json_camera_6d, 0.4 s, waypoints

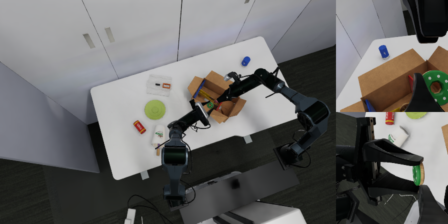R 256 -63 1198, -69 42 59, 49 -32 81, 20. L 206 -32 1224, 77 -49 41, 53 85 2, 33. Camera 1455, 0 -28 -96
{"right": {"position": [0.256, -0.063, 1.198], "rotation": [-0.527, -0.850, -0.018, 0.490, -0.321, 0.810], "gripper": 0.020}, "left": {"position": [0.206, -0.032, 1.224], "rotation": [0.352, -0.203, -0.914, 0.532, 0.847, 0.017], "gripper": 0.033}}

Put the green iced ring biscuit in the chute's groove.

{"right": {"position": [0.219, -0.041, 1.223], "rotation": [-0.530, -0.848, -0.010, 0.485, -0.312, 0.817], "gripper": 0.021}, "left": {"position": [0.206, -0.032, 1.224], "rotation": [0.352, -0.204, -0.914, 0.532, 0.846, 0.016], "gripper": 0.029}}
